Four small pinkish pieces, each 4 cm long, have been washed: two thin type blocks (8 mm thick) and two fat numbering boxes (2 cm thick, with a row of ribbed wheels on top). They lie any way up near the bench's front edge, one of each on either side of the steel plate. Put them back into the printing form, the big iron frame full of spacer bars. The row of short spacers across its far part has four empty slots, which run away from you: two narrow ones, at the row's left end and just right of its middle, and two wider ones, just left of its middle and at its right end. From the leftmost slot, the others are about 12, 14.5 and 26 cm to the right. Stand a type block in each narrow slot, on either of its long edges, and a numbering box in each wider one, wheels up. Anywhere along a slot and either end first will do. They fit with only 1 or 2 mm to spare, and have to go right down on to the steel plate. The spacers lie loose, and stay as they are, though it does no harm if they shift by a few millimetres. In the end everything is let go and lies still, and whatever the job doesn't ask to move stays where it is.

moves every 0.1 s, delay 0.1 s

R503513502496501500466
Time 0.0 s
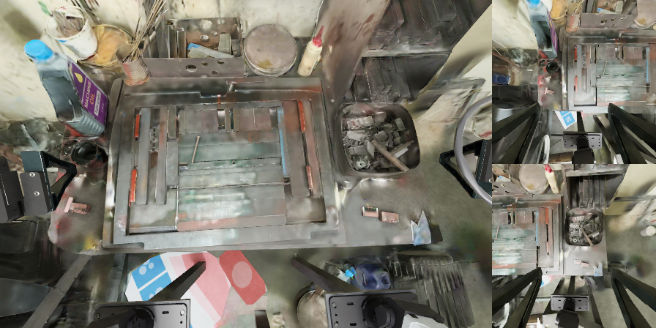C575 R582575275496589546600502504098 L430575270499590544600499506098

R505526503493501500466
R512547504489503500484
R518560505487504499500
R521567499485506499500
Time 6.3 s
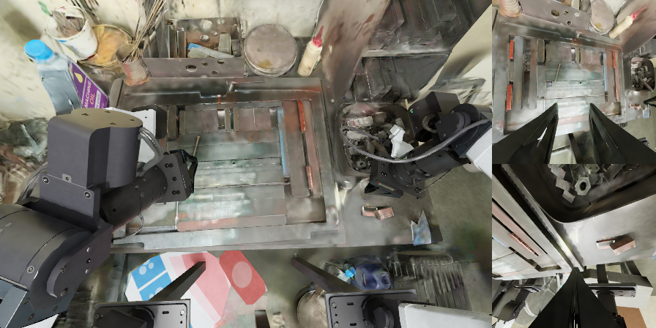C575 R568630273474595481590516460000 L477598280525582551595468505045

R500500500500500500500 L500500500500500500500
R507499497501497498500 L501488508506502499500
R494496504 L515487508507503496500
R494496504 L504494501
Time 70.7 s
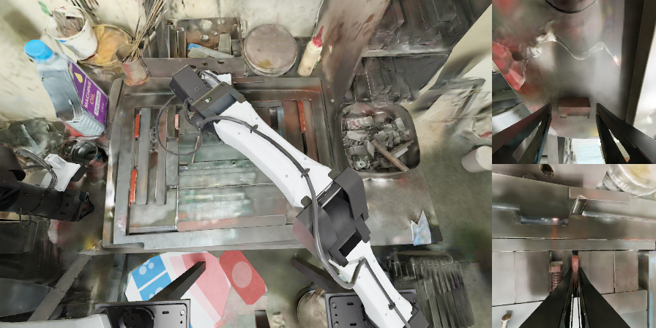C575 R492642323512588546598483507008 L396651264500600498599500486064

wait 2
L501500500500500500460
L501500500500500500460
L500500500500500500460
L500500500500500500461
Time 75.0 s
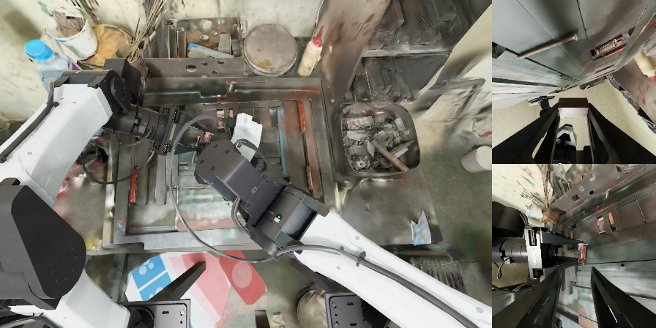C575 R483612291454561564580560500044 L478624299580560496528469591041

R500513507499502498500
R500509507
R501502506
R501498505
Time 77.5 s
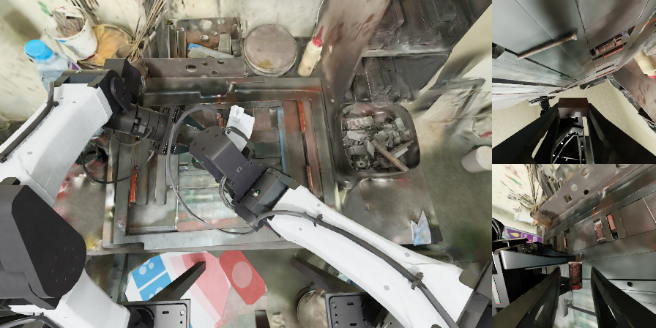C575 R480622300459563565581558495044 L478624299580560496528468591041

hold
R499501499
R499501499
R499501499
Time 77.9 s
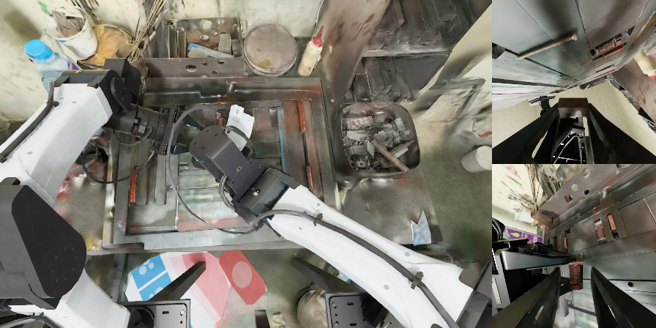C575 R480622300458563565581559495044 L478624299580560496528468591041

R499501498
hold
hold
hold
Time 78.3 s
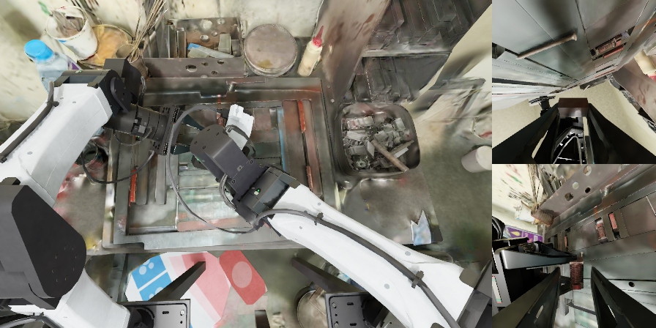C575 R480622300457563564581559496044 L478624299580560496528468591041

hold
R500501500500500499460
R500501500500500500460
R500500500500500500479
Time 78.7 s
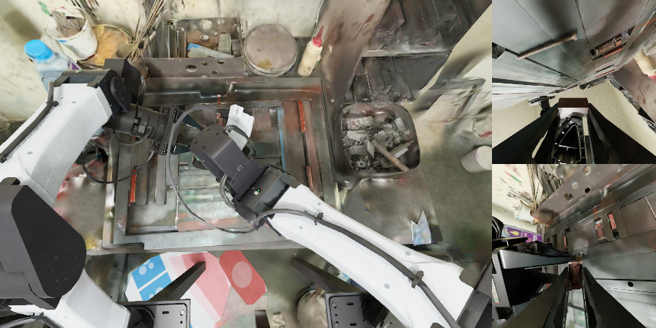C575 R480622300457564564581558496020 L477624299580560496528468591041

R499499499500500500482
R499499499500500500482
R499499499500500500482
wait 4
L500500500500500500517
L500500500500500500517
L500500500500500500515
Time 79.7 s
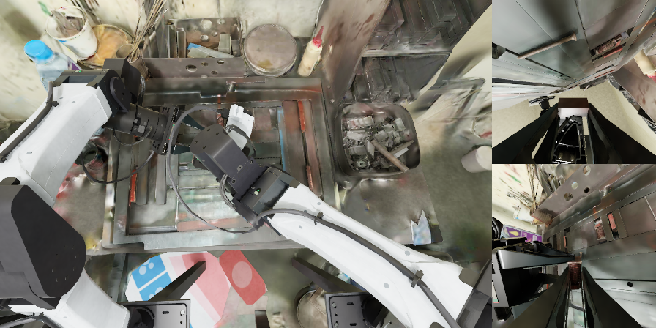C575 R480622300458564564581558496019 L477624299580560496528468591049

hold
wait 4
L494495500
L487490500
R506502508499499496490 L477484501503501501500
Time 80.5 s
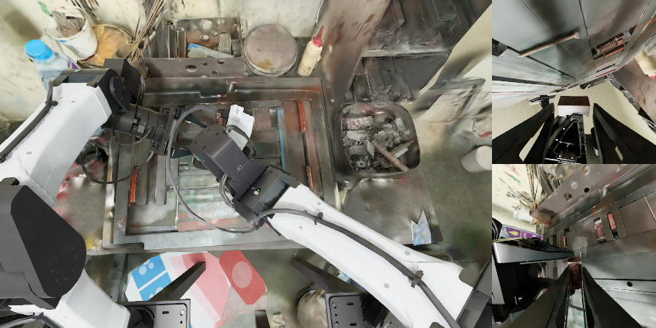C575 R480622300458564564581558496019 L477623299580560495528470591056

R513505515498499491490 L469481503505502502500
R530512530495496481490 L471484493513508509500
R547519542493494472490 L477489483521514515500
R560520546490490469490 L481492474527520523500
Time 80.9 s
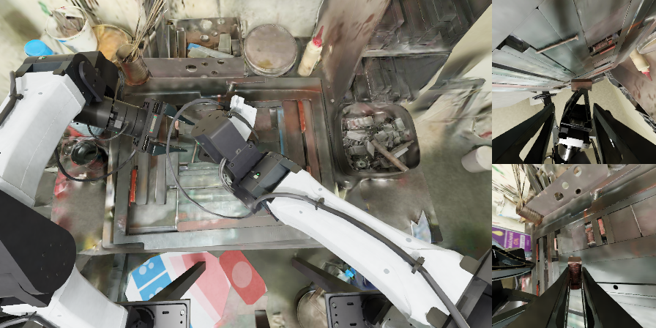C575 R486625304467573559589545493019 L469618298578562496531467589056

R565518543488486468490 L481490470532524527500
R563515533486484472490 L478494473533525531500
R560514527486483476490 L477501474531527533500
R543515518490485485490 L473503476529526535500
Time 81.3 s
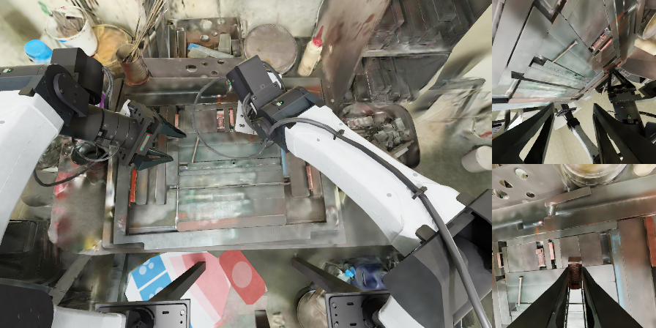C575 R510631317492590543599511495019 L465614291561579504557452567056

R527516512495489492490 L470502478528526536500
R513515503497492496490 L467499480527525538500
R506513499497494498490 L464497481526524540500
R504511498498496499490 L462496480525522541500
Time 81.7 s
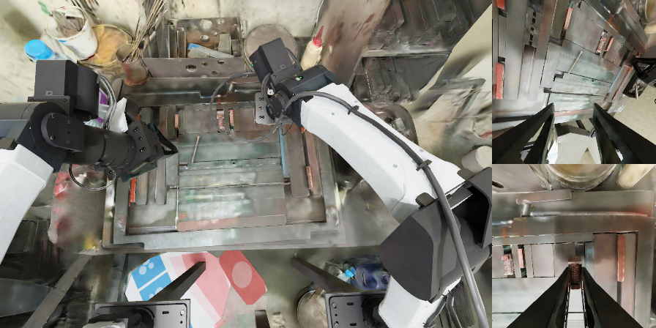C575 R519634322498593538600501504019 L459613286536591519585460534056

R504511498 L460494479523521541500
R504511498 L464495482517516535500
R505512496497500500490 L470496486512512530500
R505512496497500500490 L478501491506507521500
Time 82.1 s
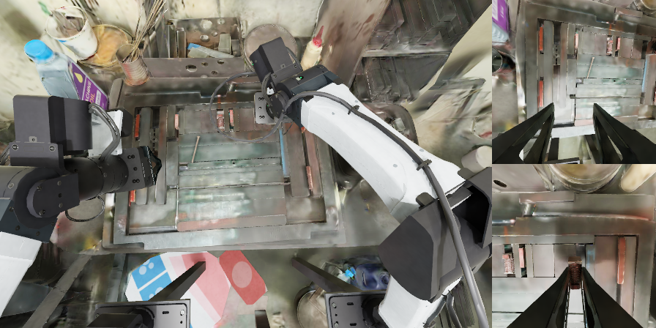C575 R519633323497592538600501506019 L451610281510592538598485509056

R505512496497500500490 L485503493503504514500
R504511496497500499490 L489502495501501508500
R503509496 L492502495501500506500
R501505497 L494501495501500505500
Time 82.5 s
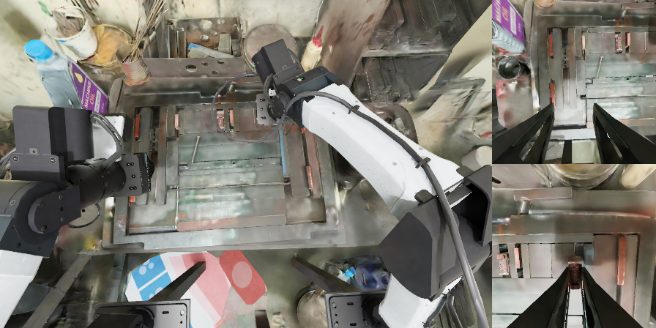C575 R520635322497593537600501506019 L448610280502592540600496504056

R501503498 L494501495501500504500
L496500496501500503500
L497500498
L498501499
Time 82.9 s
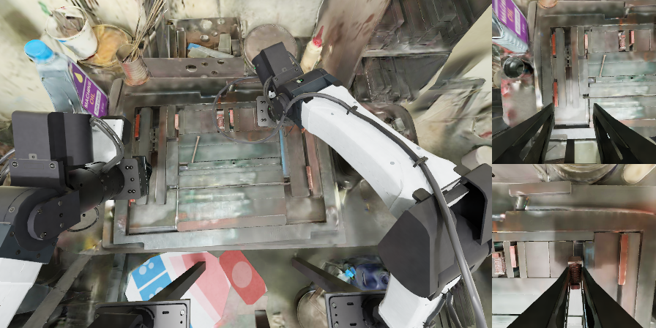C575 R520636321497593536600500506019 L447610279500591541600499504056

hold
hold
hold
hold
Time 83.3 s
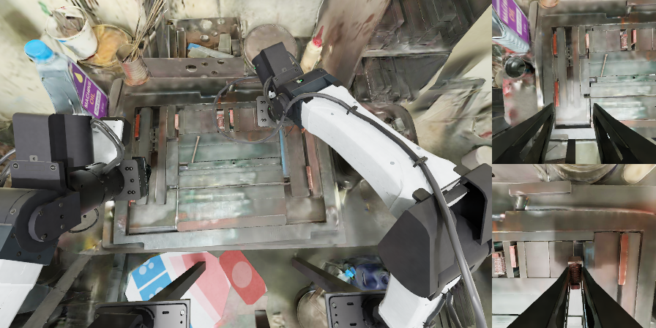C575 R520636321497593536600500506019 L446610279499591541600500504056

R501502501
R502505502
R504508502501500500490
R504511502
R504510501
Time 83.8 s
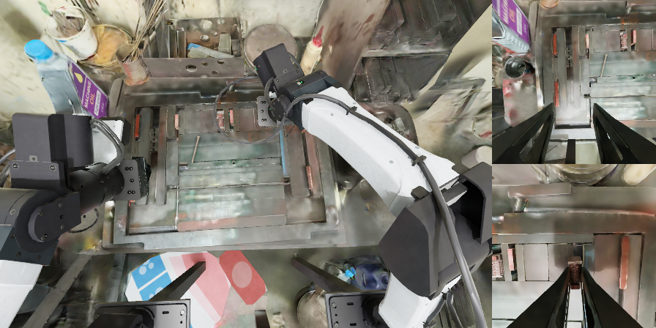C575 R521638322497593537600501506019 L446610279499591541600500504056

R502508502
R503508502
R504508502
R506509503
